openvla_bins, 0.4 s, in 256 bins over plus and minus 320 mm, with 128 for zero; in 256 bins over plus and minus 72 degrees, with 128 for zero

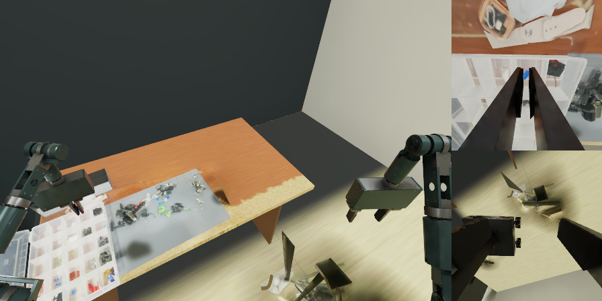R 424 202 658, 1 76 65, 100 -2 1, 80. L -528 214 775, -1 76 65, 85 -33 40, 6. Base. Camera 725, 0 -75 -66

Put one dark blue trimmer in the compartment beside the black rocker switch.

128 128 128 128 128 128 255 129 127 129 129 128 128 0 128 128 128
